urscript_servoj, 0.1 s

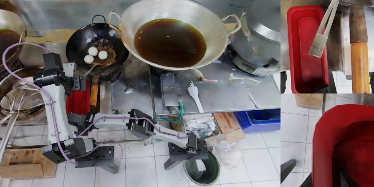R joints 77 152 131 -35 1 -21, 145 362 43, 14 54 -83, 98 7 21, 20. L joints 13 74 90 -80 6 11, 270 303 315, 45 -1 -89, 0 -100 2, 90. Camera -178 17 991, 49 -3 -87, -6 -100 0
servoj([1.3496, 2.6552, 2.2904, -0.6146, 0.0148, -0.3596]) # right
rq_move(198) # right
servoj([0.2215, 1.2930, 1.5728, -1.3942, 0.1107, 0.1882]) # left
rq_move(0) # left

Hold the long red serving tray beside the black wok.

servoj([1.3716, 2.6123, 2.3097, -0.6743, 0.0329, -0.3476]) # right
rq_move(255) # right
